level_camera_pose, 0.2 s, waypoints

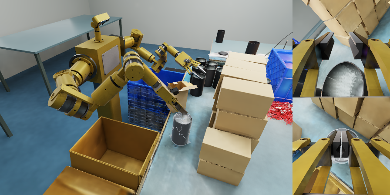R 180 538 670, 62 76 17, 25 0 -97, 2. L 371 541 1059, 59 27 -76, -73 59 -35, 29. Camera 736, 0 56 83, 100 0 0
R545634418562576517525500403002 L593635515559527424427559465029

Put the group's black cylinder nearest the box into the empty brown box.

R545634418562576517525500403004 L594633521561535429421540453030
